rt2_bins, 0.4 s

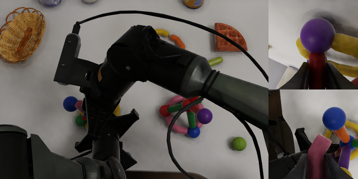R 183 97 210, -9 39 -92, 98 -13 -15, 16. L 217 81 50, 74 7 -66, -41 84 -36, 17. Camera -2 4 805, 36 1 -93, 2 -100 -1

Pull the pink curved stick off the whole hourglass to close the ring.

0 162 105 128 134 115 74 253 128 128 128 128 128 128 244
